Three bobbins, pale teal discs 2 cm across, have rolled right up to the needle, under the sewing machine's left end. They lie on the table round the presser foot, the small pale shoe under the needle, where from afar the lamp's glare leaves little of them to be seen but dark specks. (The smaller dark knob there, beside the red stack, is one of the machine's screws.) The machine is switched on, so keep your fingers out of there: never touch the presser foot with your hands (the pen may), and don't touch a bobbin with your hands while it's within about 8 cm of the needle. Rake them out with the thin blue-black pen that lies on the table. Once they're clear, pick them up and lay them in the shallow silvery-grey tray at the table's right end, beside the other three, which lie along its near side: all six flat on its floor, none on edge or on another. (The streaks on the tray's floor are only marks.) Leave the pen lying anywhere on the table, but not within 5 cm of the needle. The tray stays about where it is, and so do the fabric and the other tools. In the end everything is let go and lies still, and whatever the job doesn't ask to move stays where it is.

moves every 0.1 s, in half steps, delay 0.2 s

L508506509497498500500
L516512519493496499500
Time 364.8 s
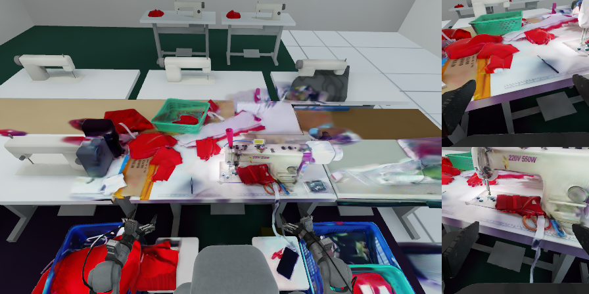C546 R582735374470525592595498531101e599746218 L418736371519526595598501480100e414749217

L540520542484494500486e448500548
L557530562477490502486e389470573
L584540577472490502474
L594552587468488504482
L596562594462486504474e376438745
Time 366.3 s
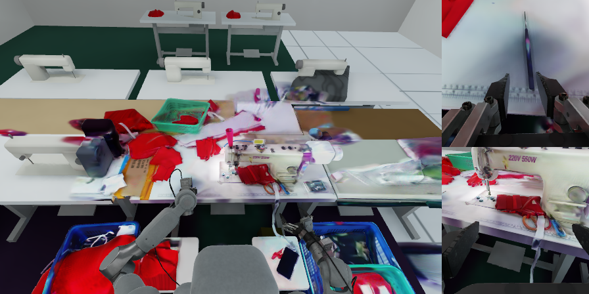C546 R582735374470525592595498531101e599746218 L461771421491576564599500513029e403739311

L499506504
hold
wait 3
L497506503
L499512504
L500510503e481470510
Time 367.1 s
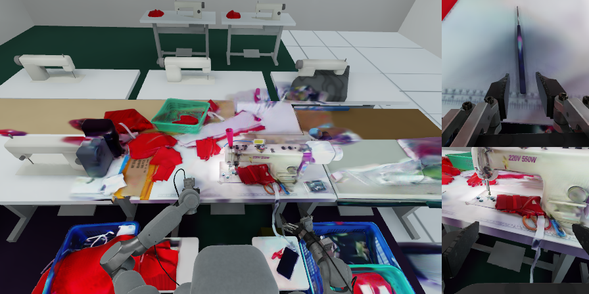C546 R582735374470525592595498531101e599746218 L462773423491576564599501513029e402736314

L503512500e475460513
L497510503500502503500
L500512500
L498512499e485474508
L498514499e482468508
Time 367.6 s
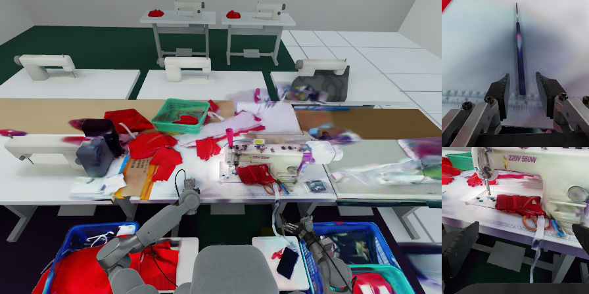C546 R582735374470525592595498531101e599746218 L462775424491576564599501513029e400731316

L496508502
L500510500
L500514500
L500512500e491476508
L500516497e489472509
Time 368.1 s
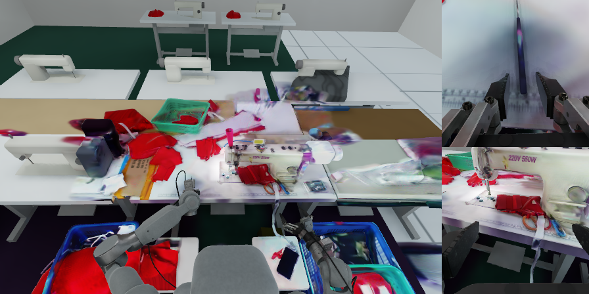C546 R582735374470525592595498531101e599746218 L462777424491576564599501513029e398727317

L500500500500500500500
L500500500
hold
hold
hold
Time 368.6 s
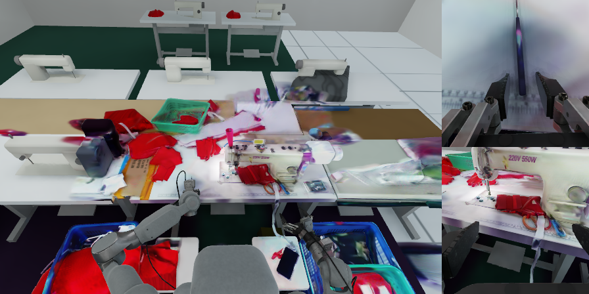C546 R582735374470525592595498531101e599746218 L462778424491576564599500513029e397724318

hold
L500502500500500500471
L500502500500500500471
L500502500500500500481
hold
hold
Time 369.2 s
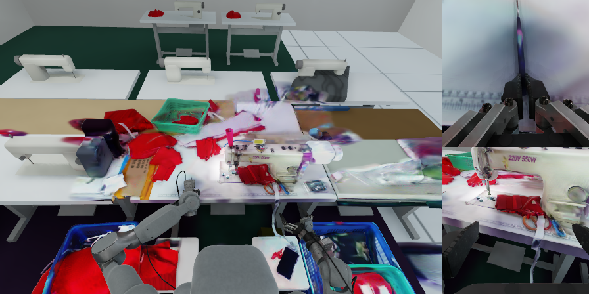C546 R582735374470525592595498531101e599746218 L462778424491576564599500513004e396724318

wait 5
L502486501502504501497
L503474503505508504497
L508464515506510505497
L514464523505510504497
L512474523507518504497e485462508
L508484518510528506497e468454494
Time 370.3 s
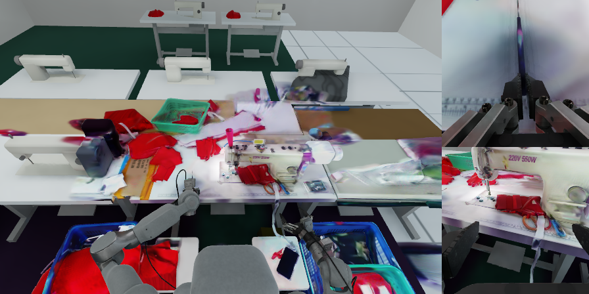C546 R582735374470525592595498531101e599746218 L463773426493574567600503508005e395721318

L500494518512540510497
L510494522514548512497
L508498528514548512497
L508500533514548512497
L506500536514548512496e485450503
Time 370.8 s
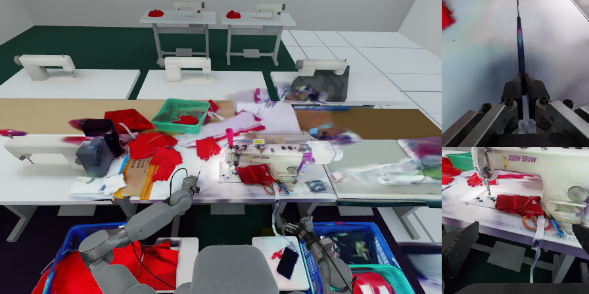C546 R582735374470525592595498531101e599746218 L468771432515566574595510471005e389713316

L504498541515548510496e491452511
L502498544516548512497
L499500544515546513497
L505500544515546513496
L509496545515548510496
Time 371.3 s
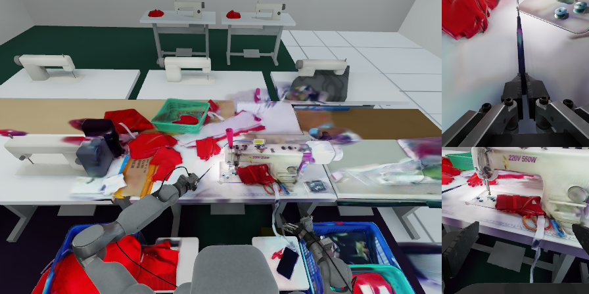C546 R582735374470525592595498531101e599746218 L472771440541559570574523437005e387705318

L505498546515546510496
L501498548516544512496
L500498540511532509497
L495498533508520507497e542512531
L494496519505510504497e522512514
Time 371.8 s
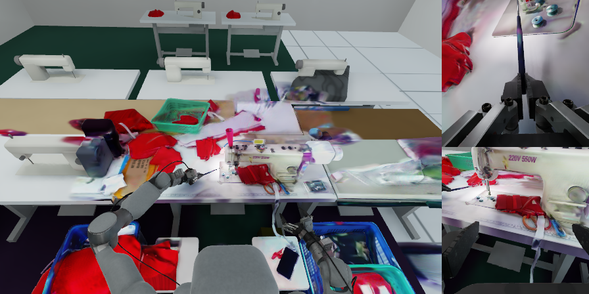C546 R582735374470525592595498531101e599746218 L477771449565555553536539415005e396702328

L497496510
L500498503
L504498501
L504498501
L503498503
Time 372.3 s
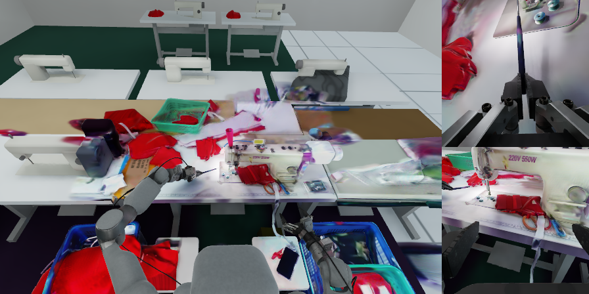C546 R582735374470525592595498531101e599746218 L476771451566556551532541414005e400704331

hold
hold
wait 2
L502502513508502507496
L505504525514506512496
L515506547526510522496
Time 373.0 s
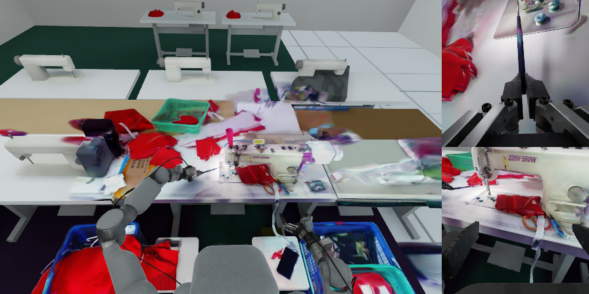C546 R582735374470525592595498531101e599746218 L476771453565556552530543415005e403704332

L516506567536512531496
L522504554531512529496
L518502537521508521496
L529506525511506515496
L544512517504506511496
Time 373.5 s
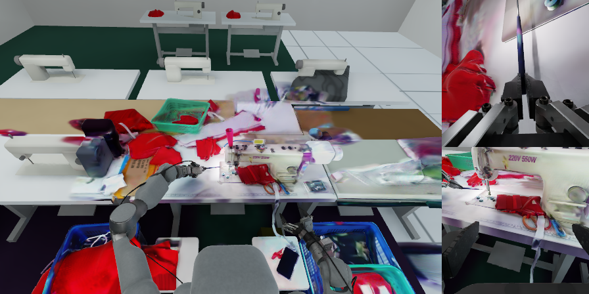C546 R582735374470525592595498531101e599746218 L481773464559556559511567426005e412703339

L553510512499508510496
L549510511499506510496
L528506508501502508496e528506511
L513508500501500508496
L503502497500506503496
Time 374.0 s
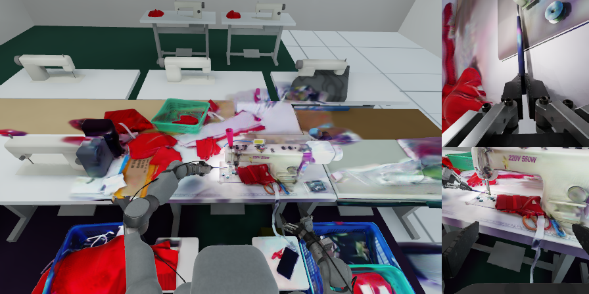C546 R582735374470525592595498531101e599746218 L492776466557560556500568427005e421703343

L502502491499514502497
L495502493499516502497
L494502495502518501497
L495502488502516501497
L494504479499510502497
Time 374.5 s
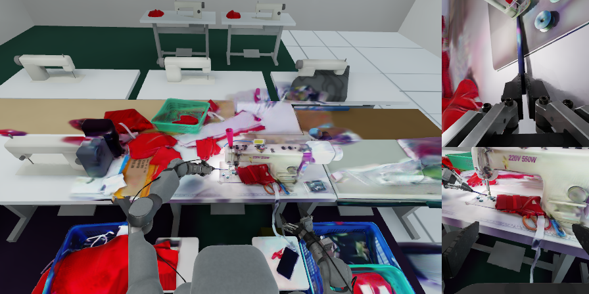C546 R582735374470525592595498531101e599746218 L494775464563561549491568427005e423703344

L494504464
L496502452
L503500442
L512498437
L513498440500506500497e447504470
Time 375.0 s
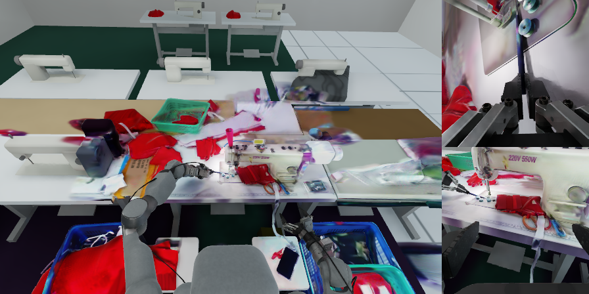C546 R582735374470525592595498531101e599746218 L492776457564561546488567427005e418703341

L510496443500508500497e455506472
L509496447501508498497
L508498448501508498497
L507498456500508500497
L503502463500506500497
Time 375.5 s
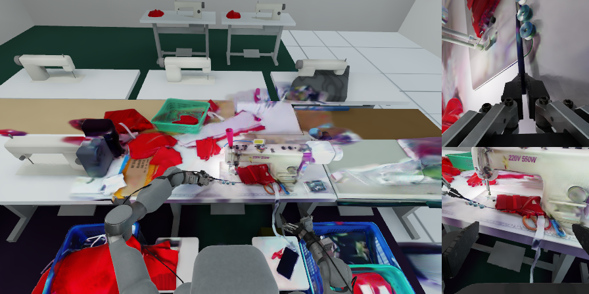C546 R582735374470525592595498531101e599746218 L495775443567561543484568429005e406702335

L501502480
L498500493
hold
hold
L496502499
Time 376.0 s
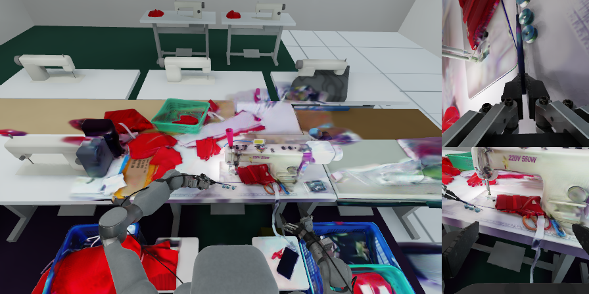C546 R582735374470525592595498531101e600746218 L495775438568561541482568429004e402702333

L496502499
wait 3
R489506509497498497500 L495486503
R479510519494496498500 L492472506
R452522543487488494487e582476561 L478460507
R434534562481484491487e615464596 L468456507
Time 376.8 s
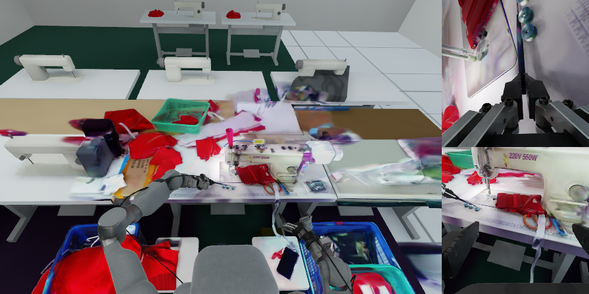C546 R581736375470527592595497532101e603745221 L494775438568561541482568429004e401701332

R413546576475480486477 L468468504491492498497
R403552585472478486484 L476482500480484496497
R398546591473476485477e624388702 L465492491471476494497
R403554591470476482485e592374712 L444496486466472494497
R412556590472478481478 L425498483461468493497
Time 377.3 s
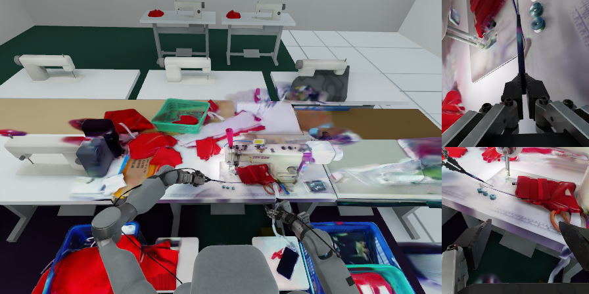C546 R558747394458549577587498548072e627734255 L486769437565565540492558419004e398698330

R405558601469478481484e510376725 L425496483460466492497e476506476
R407560605466474478476e483350737 L421498482458464493497e477508478
R411564613461472472484e455312752 L423500482458464490497
R418568620470480474490e436342727 L429502484460466492497
R430570627480488475500e421370702 L432504487461466493497
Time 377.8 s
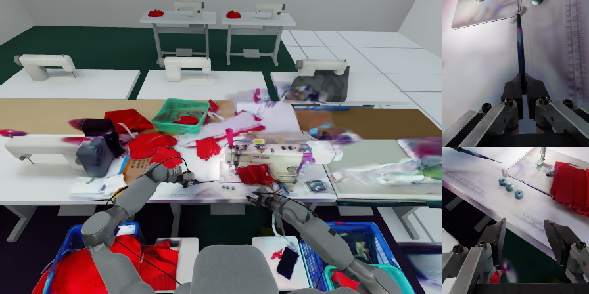C546 R539756406451563560579503561042e635715290 L469770432558574533519527405005e393698326

R460558614490496478500e429396653 L454500495474476493497
R485542585497500482500e446428596 L469500499485484495496
R509518542501502490500 L480516499493492499496
R506506511 L484530497
R503500503 L490534497
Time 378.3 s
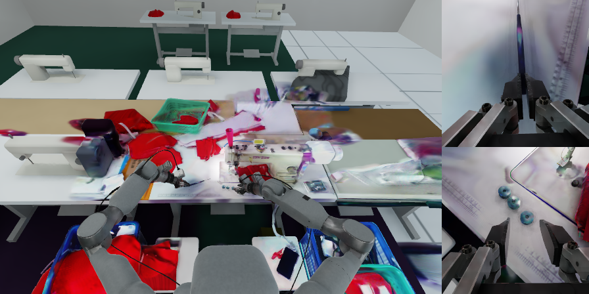C546 R525768425454574549575502567036e623697322 L457772429556579526540502408005e391698324

Re499466507 L496532499
Re498466509 L499516502
R503500503 L502506501
hold
hold
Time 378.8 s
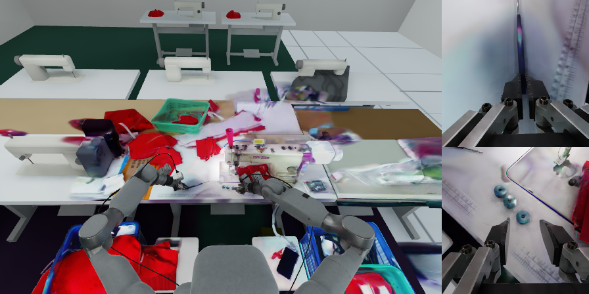C546 R525768425455574549575501567036e623694323 L455778428555579526540501409005e391700324

hold
hold
hold
hold
hold
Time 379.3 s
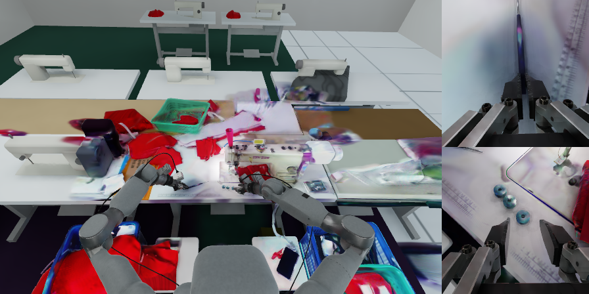C546 R525768425455574549575502567036e622693323 L455778428556579526540502408005e392700324

hold
R492508509 L500500500500502500520
R486516517 L500500500500502500520
R479534521 L498488499500500500517
R479548521e468498531 L495478496500500500505
R488548511e476492524 L486452485500500500510
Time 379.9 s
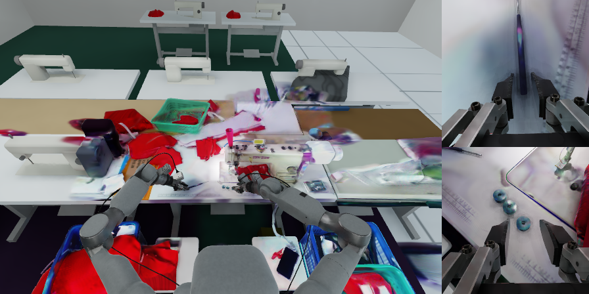C546 R522770428454574550575501566036e620694326 L455778428556579525540501408023e391699323

R502536504 L475434473501500498510
R506520502500500500494 L469430460501500498528
R498510499500500500494 L465440449501500498523
R500506497498500499478 L476458458501502498522
R498504496498500499481e495480506 L485472471500502500511
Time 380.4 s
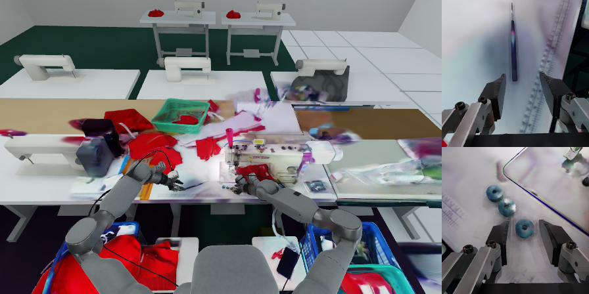C546 R521778430454574550575501566032e616693329 L449765421556579526540501409050e385695317

R500502497499500502487e496480505 L496484486500502500506
R501502498500498500495 L498490496
R501502498500500500495 L498496499
R503502500500500500495
R501502498500500500505 L500496500
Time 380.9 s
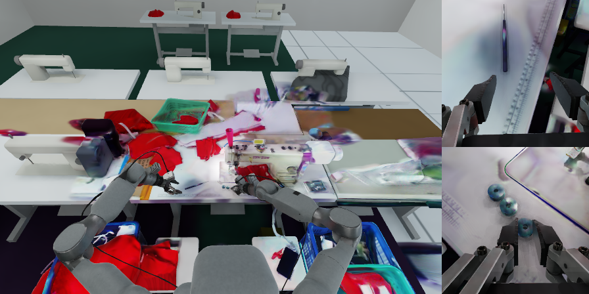C546 R521778430454574549575501567019e616692330 L447762417556579525540501408060e381693312

hold
hold
hold
hold
hold
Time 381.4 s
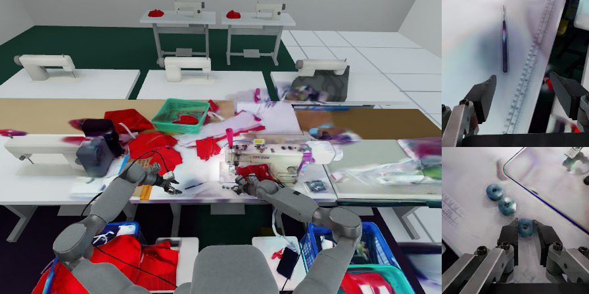C546 R521778430454574550575502567019e616691330 L447762417556579525540501408060e381693312

R503488497
R505472494
R521444494
R534422495
R565430498502508501500
R588450499502516501500e544470448
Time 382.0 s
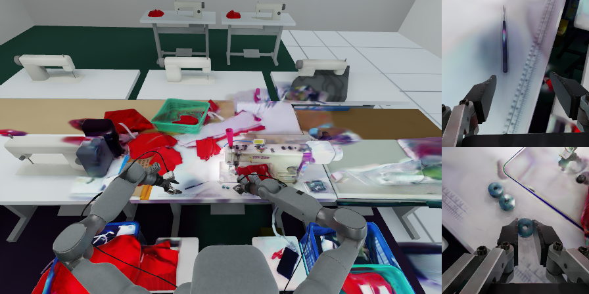C546 R525773428455575549575502566019e619689327 L447762417556579525540501408060e381693312

R616476500502520501500e549480440
R632488500502520501500
R640496500502522501500
R640494500502522501500
R638494500502520501500
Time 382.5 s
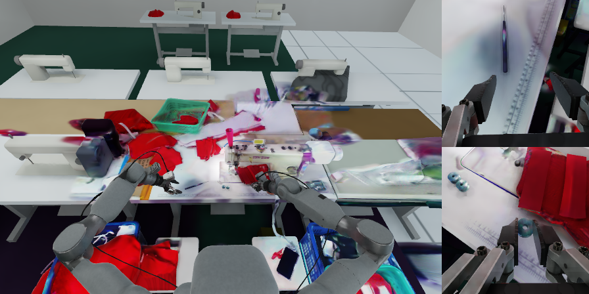C546 R556765428464575556585502553019e631684311 L447762417556579525540501408060e381693312

R642496504501522498500
R646496505501524498500
R645494503503522500500
R648494503502522501500
R649496505502524501500
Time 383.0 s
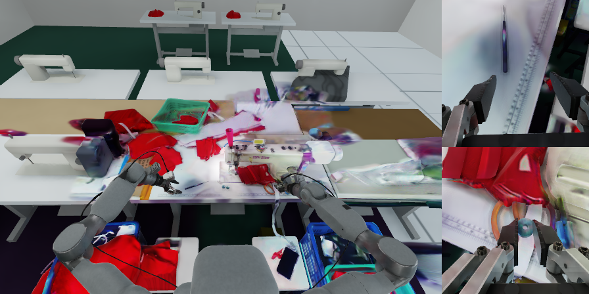C546 R587766427473575561593502538019e638684298 L447762417556579525540501408060e381693312

R651494506501524498500e512514465
R651496503501524498500e510516469
R649496502502524501500
R652498502502524501500
R641496502501522498500
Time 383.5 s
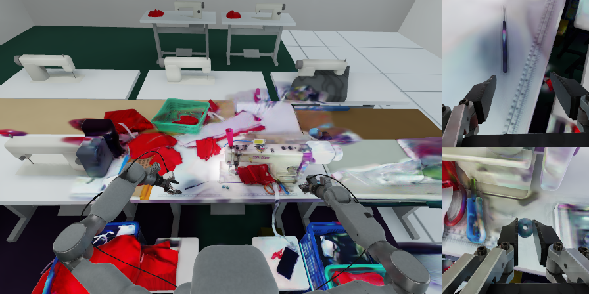C546 R626766427487575565598502517019e642686289 L447762417556579525540501408060e381693312

R628496502501520498500
R589498500501514498500
R560498501501508498500
R523498504
R510496503
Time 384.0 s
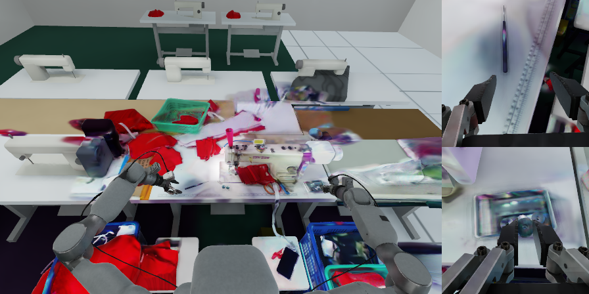C546 R652766426496574567600502504019e642687288 L447762417556579525540501408060e381693312

R500498503
R499496504
R499496504
R499496504
hold
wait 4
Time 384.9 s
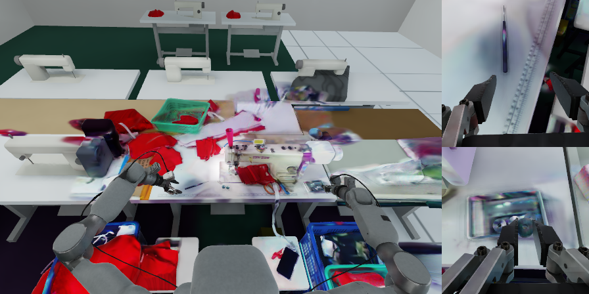C546 R653766427497574567600502503019e641687289 L447762417556579525540501408060e381693312

R500506513500498500500
R499510526500494500500
R502522549500486500500
R509532569500480500500
R517544551498488499500
R526548525
R521540503
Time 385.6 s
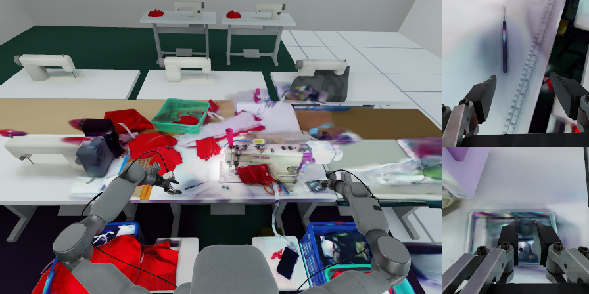C546 R650771440487573567599502517019e636689302 L447762417556579525540501408060e381693312

R508530499
R504516498500502500514
R501510498500500500509
R498502499500500500507
hold
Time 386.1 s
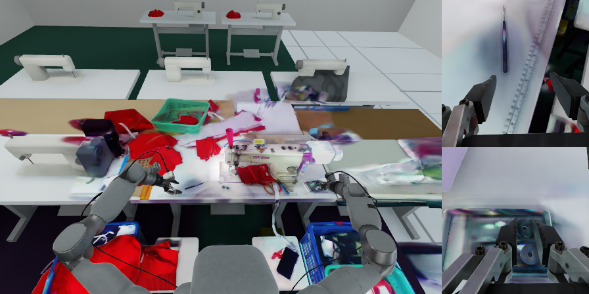C546 R653777440488574566599502515024e634692308 L447762417556579525540501408060e381693312

hold
hold
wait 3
R501486498
R501472498
R493448496
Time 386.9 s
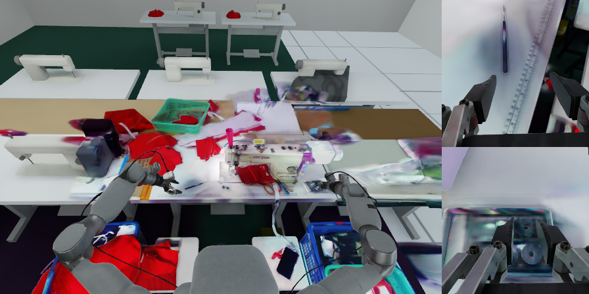C546 R653777440488574566599502515028e634691307 L447762417556579525540501408060e381693312

R478434495
R461446496500494500500
R450466499502488501500
R426486497502480501500
R412494492500476500500
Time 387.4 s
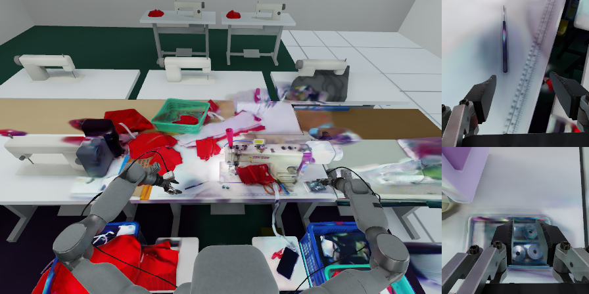C546 R647765438486574566598502518028e637687302 L447762417556579525540501408060e381693312

R379500491500470500500
R362498492500468500500
R352500488500466500500
R350498490500466500500
R349500489500464500505e493512518
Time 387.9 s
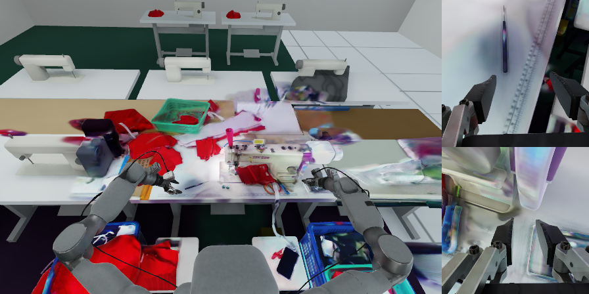C546 R620765436472574561591502541028e637686302 L447762417556579525540501408060e381693312

R349500489500464500505e489514522
R350500487500466503505
R350502487500466503500
R354502488500468500500
R354502488500468500500
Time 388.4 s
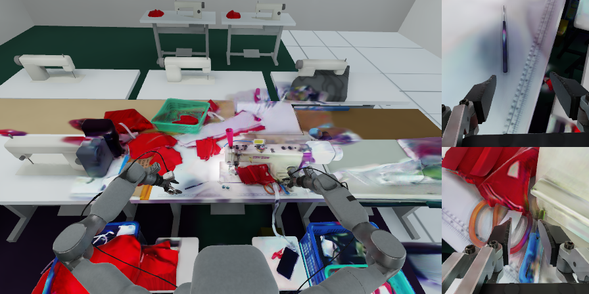C546 R584764433455574550575502566033e633687308 L447762417556579525540501408060e381693312

R353502487500466500500
R356500487500466500500
R361500486500468500500e457518556
R369500490500468500500e453522555
R392502494499474502505
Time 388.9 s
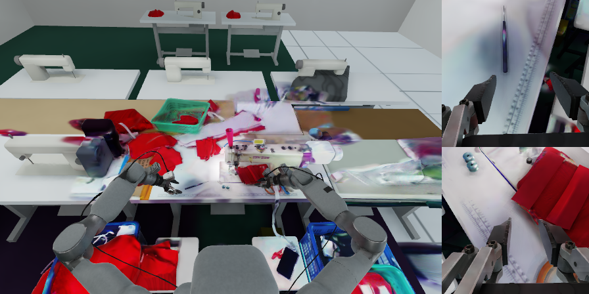C546 R548765429443574535553501585034e625688320 L447762417556579525540501408060e381693312

R412504498500478500505
R419512502500488500500
R411520502
R429520500
R450514497
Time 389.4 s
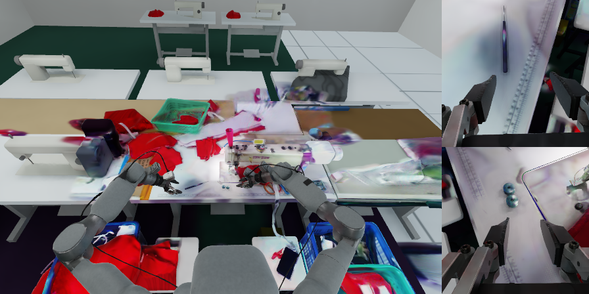C546 R524766429438574526540502592038e615690330 L447762417556579525540501408060e381693312

R479508500
R490504499
hold
hold
R489510504
